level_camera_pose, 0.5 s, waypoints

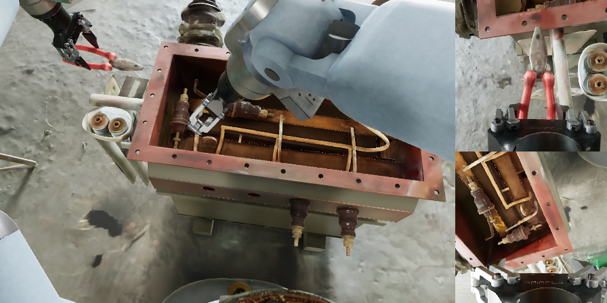R -41 540 323, -39 88 25, -54 0 -84, 103. L -330 676 546, 15 99 8, -25 11 -96, 58. Camera 1380, 0 92 40, 100 0 0
R490635331461588525446500416103 L417669386515599508475511404058

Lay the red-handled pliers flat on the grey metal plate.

R490635331461588525446500416104 L416671389514599508476512404016
